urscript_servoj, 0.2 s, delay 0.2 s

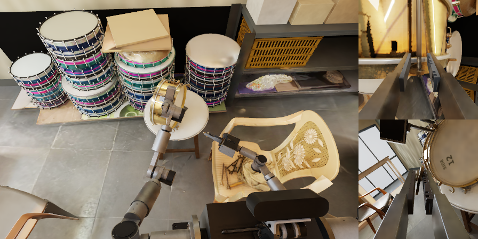R joints 122 -93 -111 -57 103 38 -62, 533 30 365, 55 84 1, 71 -46 -53, 9. L joints -140 -106 107 -63 11 67 -96, 760 220 423, 76 -10 -64, 60 -26 76, 20. Camera -46 230 1328, 58 -4 -81, -7 -100 1
servoj([2.1290, -1.6148, -1.9383, -0.9975, 1.7906, 0.6627, -1.0869]) # right
rq_move(231) # right
servoj([-2.4482, -1.8523, 1.8701, -1.1053, 0.1870, 1.1675, -1.6810]) # left
rq_move(198) # left

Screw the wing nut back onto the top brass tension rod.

servoj([2.1332, -1.6130, -1.9338, -0.9886, 1.7978, 0.6677, -1.0923]) # right
rq_move(255) # right
servoj([-2.4495, -1.8523, 1.8695, -1.1012, 0.1863, 1.1630, -1.6811]) # left
rq_move(207) # left
